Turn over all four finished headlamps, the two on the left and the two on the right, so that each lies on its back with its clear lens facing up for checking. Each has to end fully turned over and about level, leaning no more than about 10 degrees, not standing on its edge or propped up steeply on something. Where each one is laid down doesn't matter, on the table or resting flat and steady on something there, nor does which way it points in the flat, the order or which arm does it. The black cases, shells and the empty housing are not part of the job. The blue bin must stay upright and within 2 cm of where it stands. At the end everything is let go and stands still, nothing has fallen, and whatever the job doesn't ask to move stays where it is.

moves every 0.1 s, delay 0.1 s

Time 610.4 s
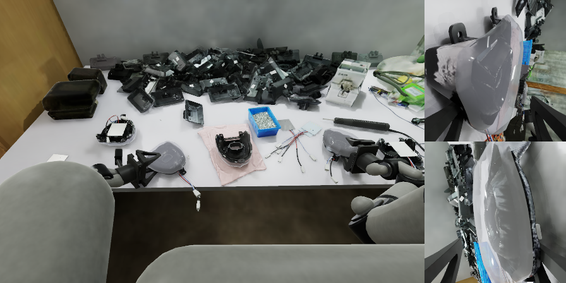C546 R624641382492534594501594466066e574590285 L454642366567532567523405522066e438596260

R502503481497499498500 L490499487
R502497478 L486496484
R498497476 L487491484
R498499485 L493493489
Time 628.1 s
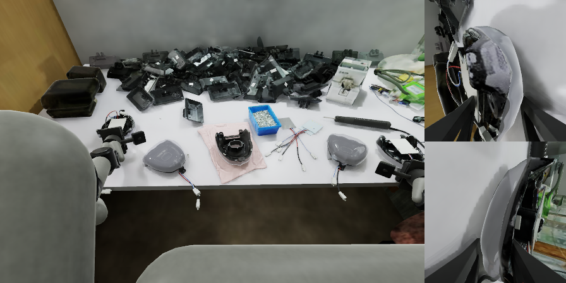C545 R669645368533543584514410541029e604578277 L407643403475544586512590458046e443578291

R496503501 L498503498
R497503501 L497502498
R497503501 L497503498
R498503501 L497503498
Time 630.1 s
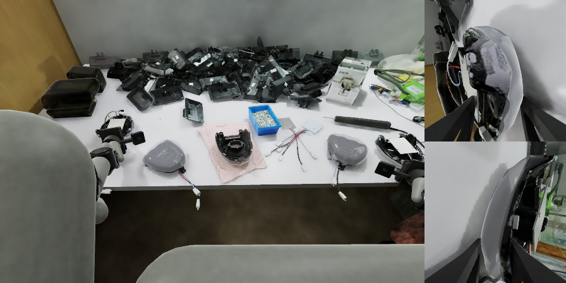C545 R668645369532543585514410540028e604578277 L407643402475544586512590458046e443577291

R498503501500500501473 L498502498
R499503500 L498501499
R498504500 L498502499
R497503501 L499503498
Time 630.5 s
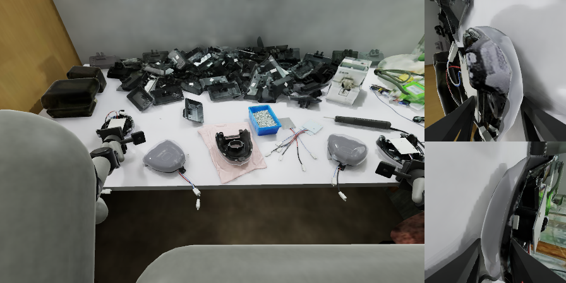C545 R669645369533543584514410540028e604578277 L407643402475544586512590458046e443577291

R497503501 L498501499
R497503501 L499502499
R497503501 L499503498
R497503501 L498502499
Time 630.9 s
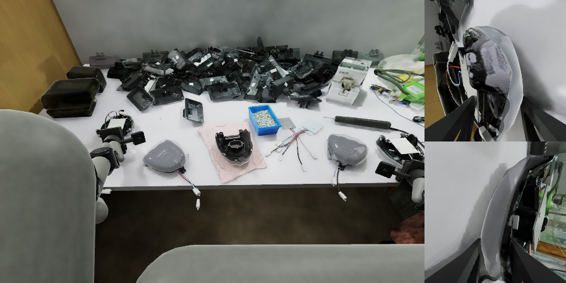C545 R669645369533542584514409540028e604578277 L407643402475544586512590458046e444577292

R498502501 L498502498
R499502500 L498502499
R499502500 L499502498
R499502500 L498502498e501505497
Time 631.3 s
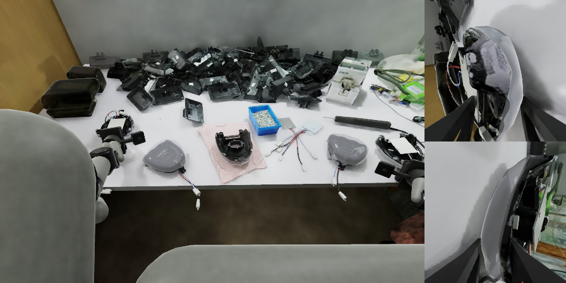C545 R668645369532542585515409540028e604578277 L406643402475544586512590458046e444577292

R499502500 L499503498e502506497
L498503498
L499502499
L498502498
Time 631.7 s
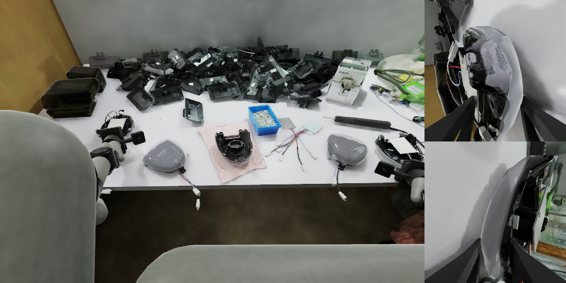C545 R668645369532542585515409540028e604578277 L406643402475544586512590458046e443578291

L498502498
R500502499 L499502499
R500502499 L498502499
L498502498
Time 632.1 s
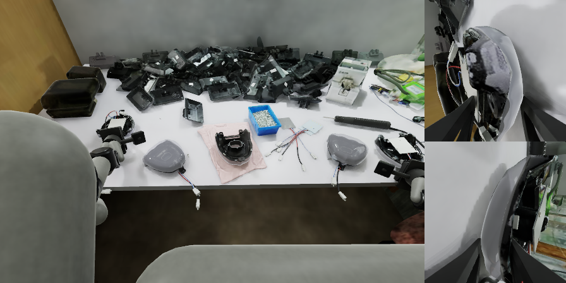C545 R668645369532542585515409540028e604578277 L406643402475544586512590458046e443578291

L499503498
L499503498
L498503498
L498503498
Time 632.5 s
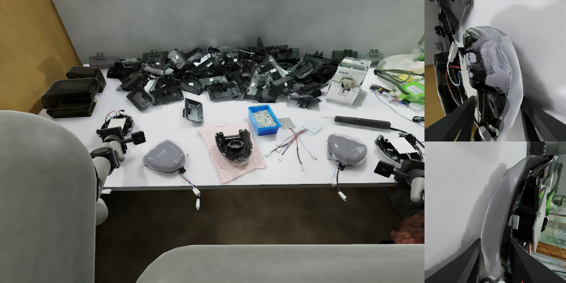C545 R668645369532542585515409540028e605577276 L407643402475544586512590458046e443578290

R500494500 L498496498
R500487500 L498489498
R505474497 L496476498501499500490
R513464495e528480466 L489468496501498499490
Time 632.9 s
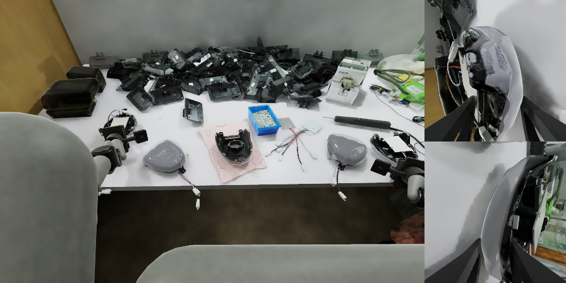C545 R665643369530545584517411541028e610573271 L409639403476544586513590458046e438577287

R512460498507508508490e522485469 L492468496506494488490
R508463500513514519490 L495474495510489478490
R504474499514515524490 L498483494512487473490
R504480498515515524490 L501488494511488473490
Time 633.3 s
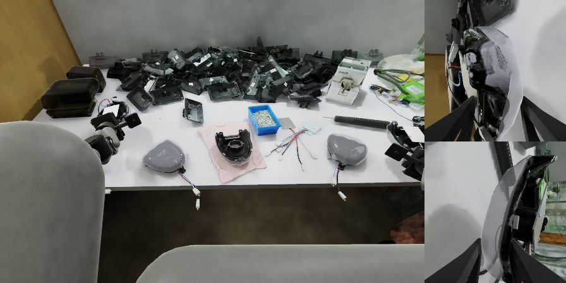C545 R667629370533541585543413525028e617569262 L408626403477540589541587472046e432578279

R506480500517516524490e499512486 L501490495511488472490
R504482502517515525490e495519486 L502490497512489472490e510523488
R502489501517515527490 L503492497513490471490e515525489
R498495501517513527490 L506495497512490470490
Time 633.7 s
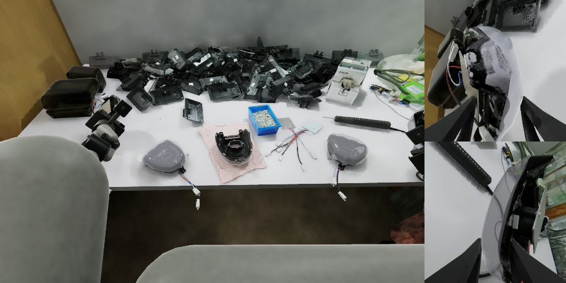C545 R669621370539534586574433493028e617573257 L408620402477534591575566494046e434585275

R500494500518514526490 L507499496511491470490
R501491501519513526490 L506497497511491470490
R501492502520513526490e479531499 L503496496511491470490
R502492502520513526490e475532503 L504495497511492470490
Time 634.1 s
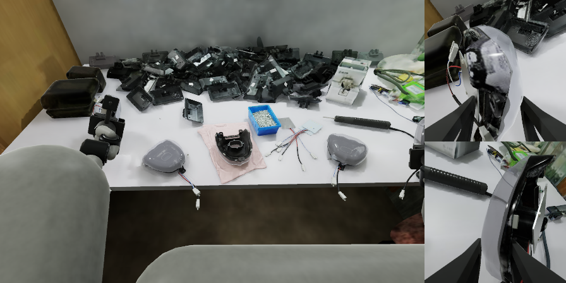C545 R670619370544528586588469465028e611581256 L410619400479529594595529512046e441592273

R499495503520512527490 L505497498511493470490
R498495504521511527490 L505499498511493469490
R502490504522511526490 L506501497511494469490
R504490504523511526490 L506500497511495469490
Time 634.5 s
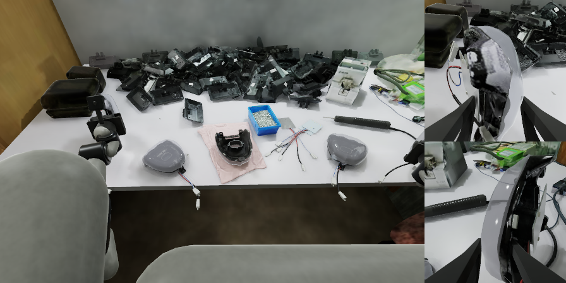C545 R669619370547523585585515449028e602590258 L412617400481522596596484523046e450597273

R504493504523510526490e473518517 L506500498510495469490
R503495503523510526490e472516519 L505501498510496468490
R501496504523509526490 L506503498510497468490
R500498504523508526490 L505504497510496468490
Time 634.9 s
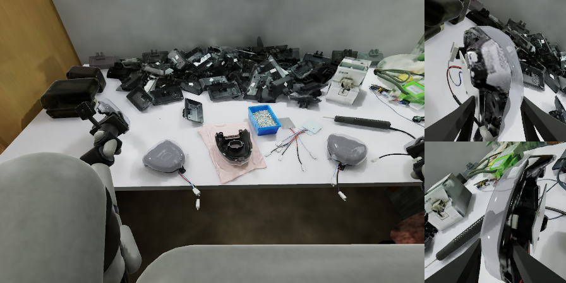C545 R670618371552516584563559450028e593596264 L414616400484515598578442522046e458600274

R503498503523508526490 L505507497509497468490
R503498503524508526490 L506508498509498468490
R501500504524506525490 L505510498508499468490
R501501503524506525490 L506505500509499468490
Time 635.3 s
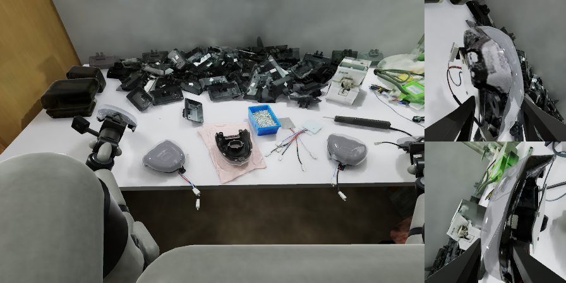C545 R670619372556510583530590469028e586597270 L415620398485510598544411515046e465600277

R502503502525506525490 L506505501510499468490
R502504503525506525490 L506507500510500468490
R501509504524504523490 L506513500508501471490
R502511504523504521490 L505516500507501474490
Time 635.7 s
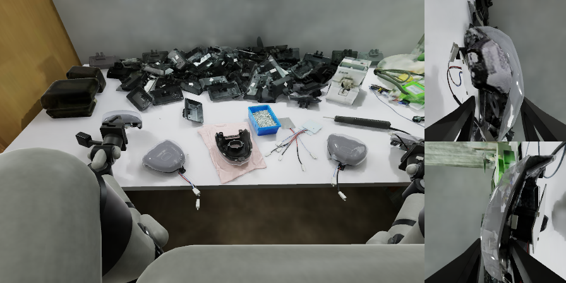C545 R671623373559504581494600499028e582595277 L417623397488503599502400503046e469598281

R503513503514503512490 L504516501505500485490
R502512503506501504490 L502514501502500495490
R501508501 L500508500
R501505499 L498501501
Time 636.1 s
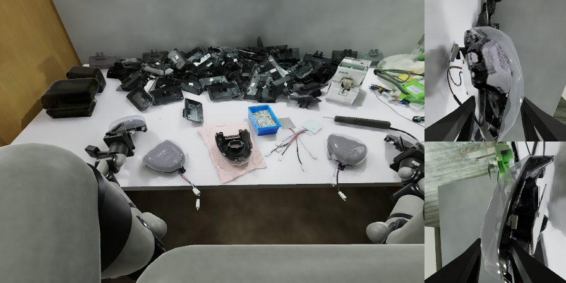C545 R671627374561500579484598513028e582593281 L419629397488501599488401499046e468597283

R499506498494499501515 L499503500495500501514
R497510497488499502515 L500507499490500502508
R496514495485498503528 L500512498487501502515
R496514495486499504517 L501511498488501502508
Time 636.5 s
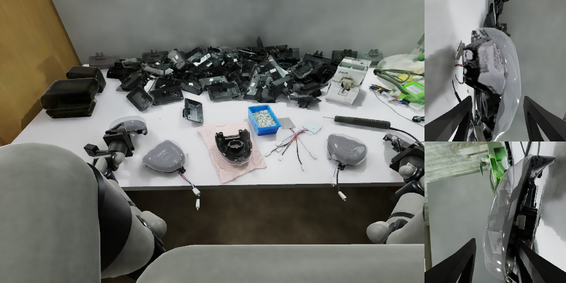C545 R669629374558511581481598500047e582593280 L419631397490511599490401510055e468596283

R499513496486499503522e497499504 L500510499487501502512
R500510498487499502514 L500507501488501502509
R498510501489498503510 L500507503489501502509
R498510502489497503500 L500509503488501502505e502491512
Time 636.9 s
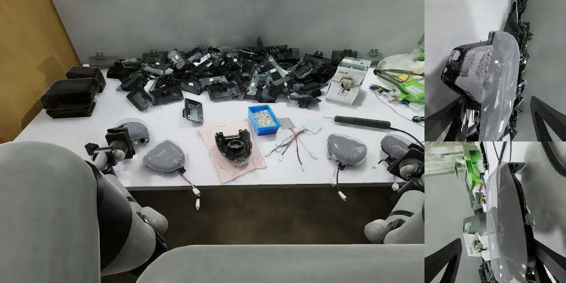C545 R668634373556528578478596482069e582592281 L419635397491527596493404527069e469595285

R499512502489497502500 L500511502489501502500e501490513
R501510501490498501500 L502512502490501501500
R501509501493498501500 L503514501491502500500
R501508500495499501500 L501514501492501500500
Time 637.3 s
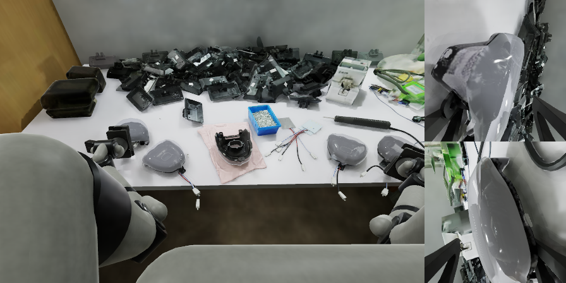C545 R667640374551540576476592468070e584591282 L420639398492540591495408539070e469592288

R500504495497500500500 L499508492495500501500
R496501492 L500503484
R492500486e480515494 L501503479e520508495
R488508479e475517493 L504511476e521505496
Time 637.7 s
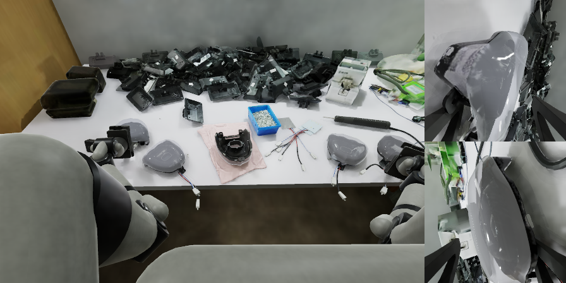C545 R666638372552540576478592467070e582592281 L419639394491543590498410543070e471593288

R485506478 L505506477
R483500480 L507498479
R491501485 L502502484
R498506491 L500508490e506499501
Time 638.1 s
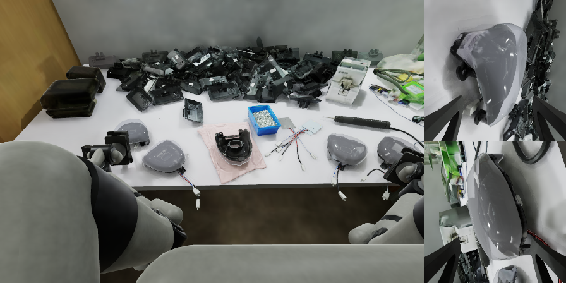C545 R661637366551540576477592467070e574597278 L420637387490542590498409542070e478595286

R499506496 L501507496e504498503
R500504497 L502504499
R500505497 L503501502
R501504497 L503502501
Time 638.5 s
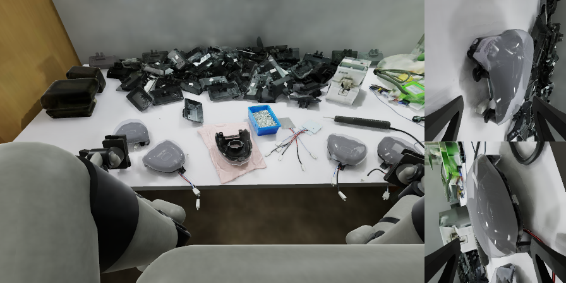C545 R661637366551540576477591467070e573598278 L419639385490544589497410544070e479595286

R501504497 L503503500
R501504497 L503503500
R501504497 L503503500
R501504497 L502503500
R501503497 L502503500
R500502498 L502503500
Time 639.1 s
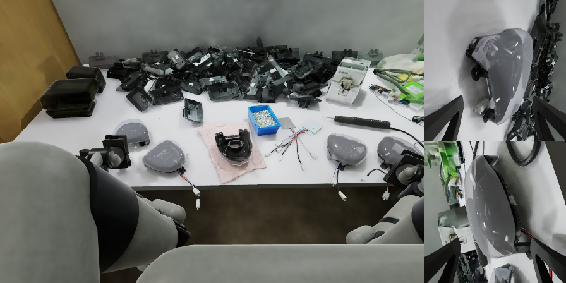C545 R661638365551541575477591466070e573598278 L419639386490544589497410544070e479594286

L502502500
L502502500
L502502500
L502502500
L501502500
L501502499
L501502499
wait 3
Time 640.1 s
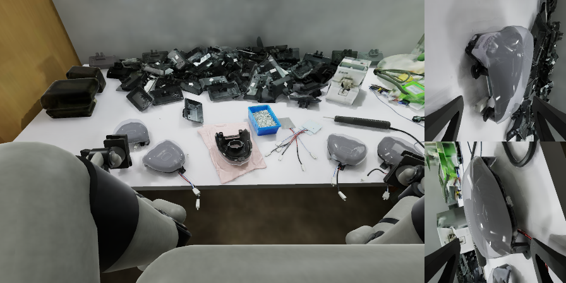C545 R661638365551542575476591466070e573599277 L420639386491544589497410544070e479595285

R498492494497497494500 L497493492500504506500
R497483487494494488500 L495484484500507513500
R497479485492493486500 L490479480500506517500
R496480487492493486500e488506494 L491480480500506516500e509507491
R498471489495494490500 L491475482500506513500e510500500
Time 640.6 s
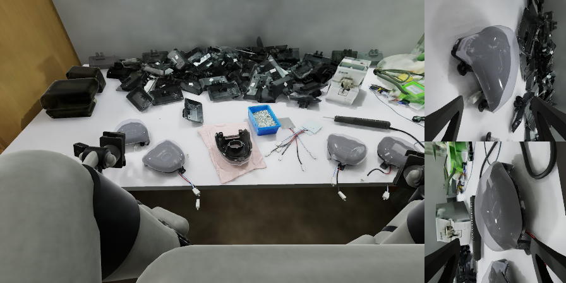C545 R660630359552540576497589455070e569601274 L419631380492542590519412543070e481598282

R501464489496496492500 L490466483500503509500
R500475497499498496500 L494475492501501505500
R497486508 L496490498
R497499506 L498503499
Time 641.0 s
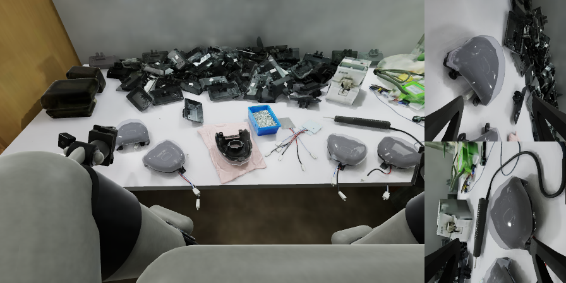C545 R661620355553538576505588452070e565600277 L417620377492540591528413541070e483597282

R498501503 L498504498
R498500503 L498504498
R498501503 L498504498
R498500503 L498503499
R498500503 L498504498
R499500503 L498504498
R499500503 L498504499
R499500503 L498504498
R499500503 L498503498
R499500503 L498502498
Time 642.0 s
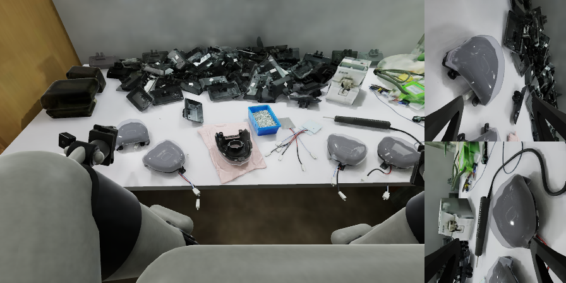C545 R661621356553539576505588452070e565600278 L417621377492540591528413541070e483597282

R499500503 L498503498
R499500503 L497503498
R499499502 L497503498
R499499502 L497503498
L497503498
L497502498
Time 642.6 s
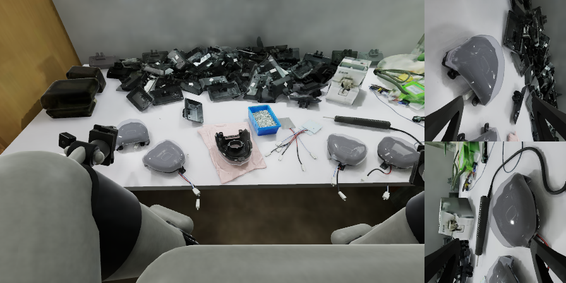C545 R661621356552538576505588452070e565600278 L417621377492540591528413541070e483597282

L498502499
L499502499
L499502499
L499502499
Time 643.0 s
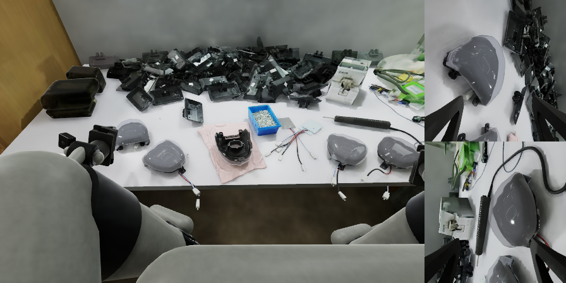C545 R661621356552538576505588452070e565600278 L417621376492540591528413541070e483597282

L499502499
L499502499
L499502499
L499502499
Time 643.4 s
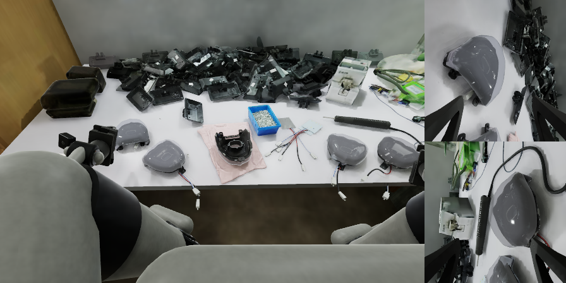C545 R661621356552538576505588453070e565600278 L417621376492540591528413541070e483597282

hold
hold
hold
hold
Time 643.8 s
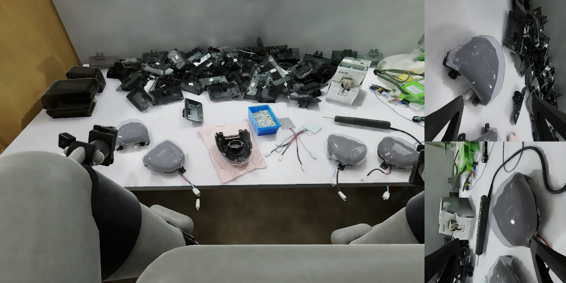C545 R661621356552538576505588453070e565600278 L417621376492540591528413541070e483597282

done
